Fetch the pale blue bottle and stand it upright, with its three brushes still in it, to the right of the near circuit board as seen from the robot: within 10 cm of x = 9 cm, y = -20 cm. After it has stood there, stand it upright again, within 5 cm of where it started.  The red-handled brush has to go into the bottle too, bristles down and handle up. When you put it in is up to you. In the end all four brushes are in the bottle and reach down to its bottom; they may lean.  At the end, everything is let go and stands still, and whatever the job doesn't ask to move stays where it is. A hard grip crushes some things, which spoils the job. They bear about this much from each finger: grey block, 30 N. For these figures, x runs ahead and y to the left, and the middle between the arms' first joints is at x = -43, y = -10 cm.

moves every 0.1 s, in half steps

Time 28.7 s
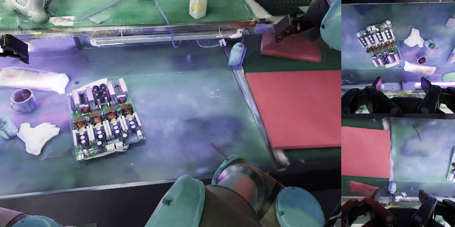C553 R580595384495587549401501488087 L402597364497587549400501492087

R502508510502496500500
R507518519504494501500
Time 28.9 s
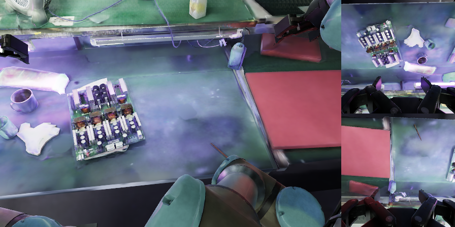C553 R580595385494587549401501487087 L402597364497587549400501492087

R515540547508486503500
R523556564512480504500
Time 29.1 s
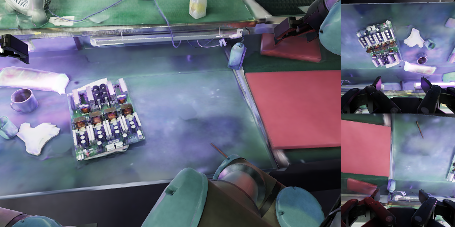C553 R581598387492586551401500484087 L402597364497587549400501492087

R531580590515470506500
R533590598519466507500
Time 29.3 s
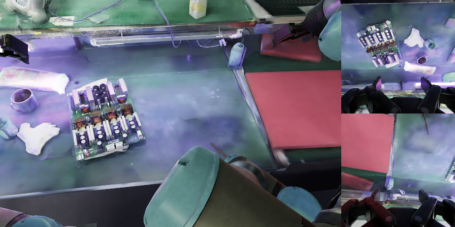C553 R584606397484583554404500473087 L402597364497587549400501492087

R536598609519464509500
R536596609519466509500
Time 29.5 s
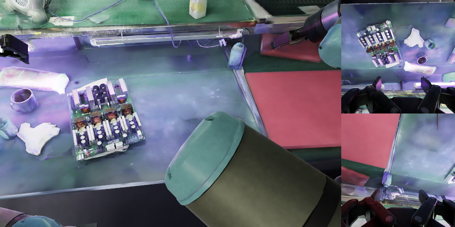C553 R587613404478579557406499465087 L402597364497587549400501492087

R538596609519466511500
R538598609519464511500
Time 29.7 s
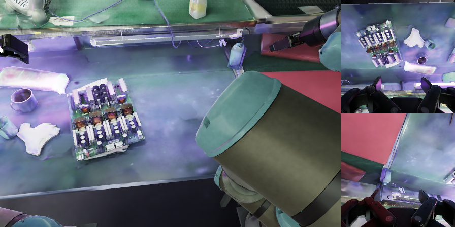C553 R591624416467574558412498453087 L402597364497587549400501492087

R536598609516464513500
R536596609516464513500
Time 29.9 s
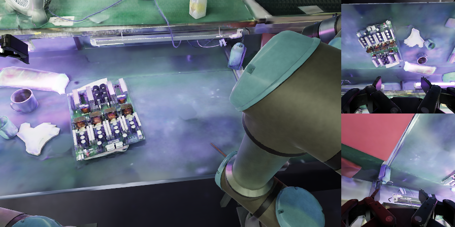C553 R594633426458570558418498443087 L402597364497587549400501492087

R536594609516466515500
R536596609516464515500
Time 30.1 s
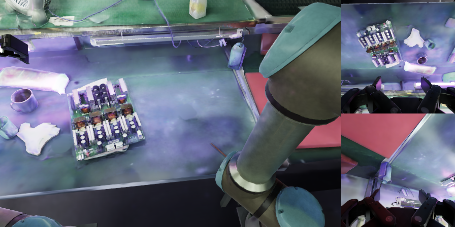C553 R597641436448565556425497434087 L402597364497587549400501492087

R536596609514464516500
R536596609514464516500
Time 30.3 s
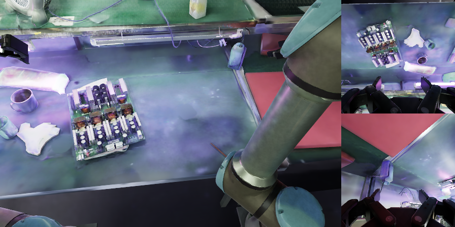C553 R600648443441561553431497428087 L402597364497587549400501492087

R532596606511466518500
R530596606511466518500
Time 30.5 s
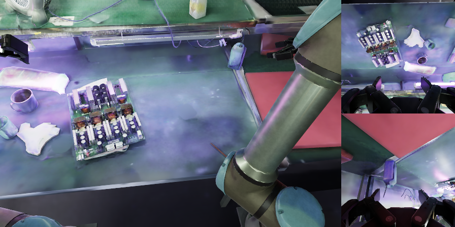C553 R604659455431554547442496419087 L402597364497587549400501492087

R511590597508472515500
R495584588506476511500
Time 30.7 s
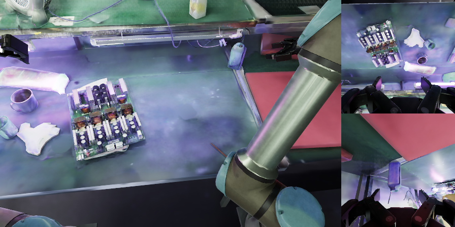C553 R605667464424549542449495414087 L402597364497587549400501492087

R468566566503486507500
R458554552503490505500
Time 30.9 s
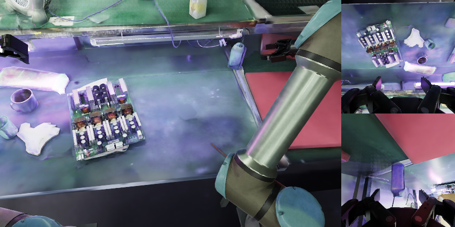C553 R602673470421548539453495412087 L402597364497587549400501492087

R459534530
R468522521
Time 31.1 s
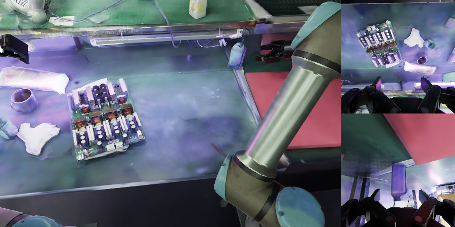C553 R599676472420547539454496411087 L402597364497587549400501492087

R484508510
R491506505
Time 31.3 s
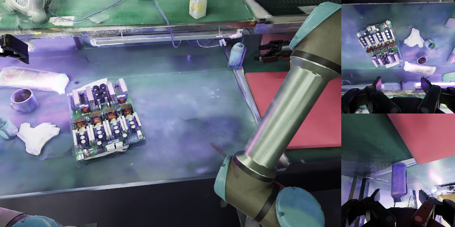C553 R597676473421547539454496411087 L402597364497587549400501492087

hold
hold
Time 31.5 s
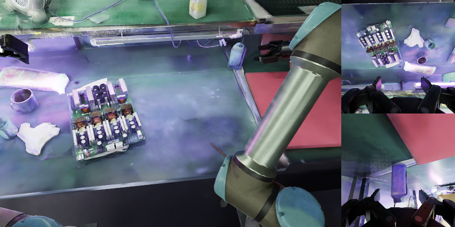C553 R597677473420547539454495411087 L402597364497587549400501492087

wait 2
R491504503
R485508508
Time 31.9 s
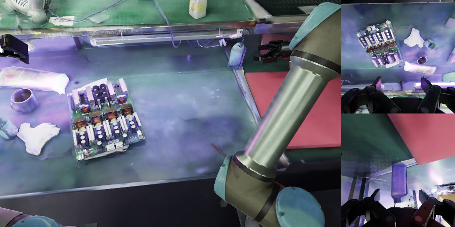C553 R597677473420547539454496411087 L402597364497587549400501492087

R463518515
R450526521
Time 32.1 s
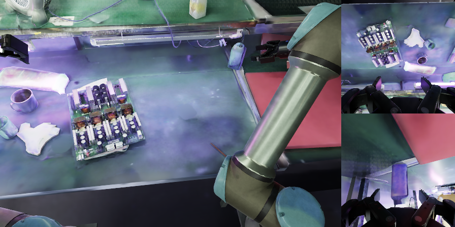C553 R593678475421547539454496411087 L402597364497587549400501492087

R433534526
R431538530
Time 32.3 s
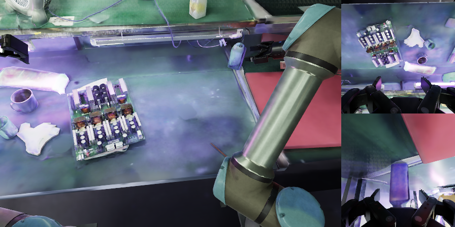C553 R588681478421547539454496411087 L402597364497587549400501492087

R439534527
R452528521
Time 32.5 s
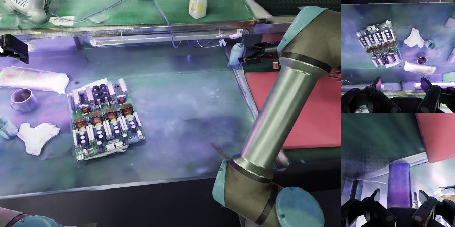C553 R582685480420547539454496411087 L402597364497587549400501492087

R472516512498500500460
R481510507500500500460
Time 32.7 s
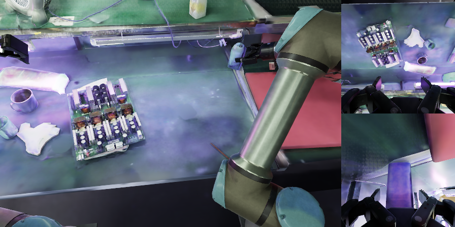C553 R580686481420547538454495411079 L402597364497587549400501492087

R493504503500500500460
R496502501500500500460
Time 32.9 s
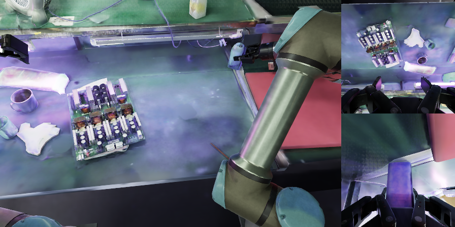C553 R579686481421547539454496411056 L402597364497587549400501492087

R498502500500500500460
R498502502500500500460
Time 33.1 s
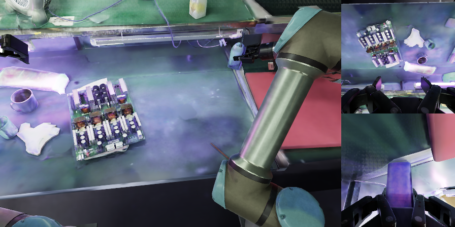C553 R579686481420547539454496411054 L402597364497587549400501492087

R500496502500500500460
R502490500498500500460
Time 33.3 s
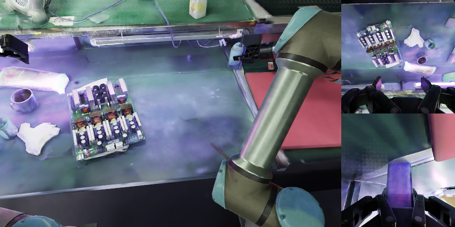C553 R579686482420547539454495411054 L402597364497587549400501492087

R506474501
R512460502
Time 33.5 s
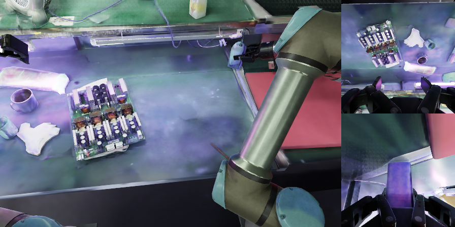C553 R579684482420547538454494411054 L402597364497587549400501492087

R514452502
R516454502
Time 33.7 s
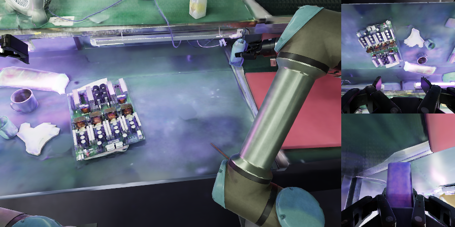C553 R580680482420547538454494411054 L402597364497587549400501492087

R512462502
R510472502
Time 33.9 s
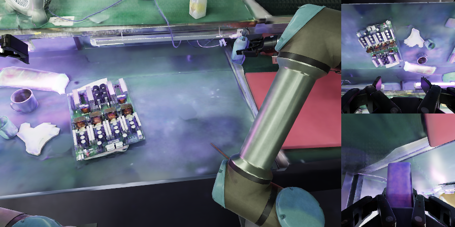C553 R581677482420547538454495411054 L402597364497587549400501492087

R508484501
R506492501
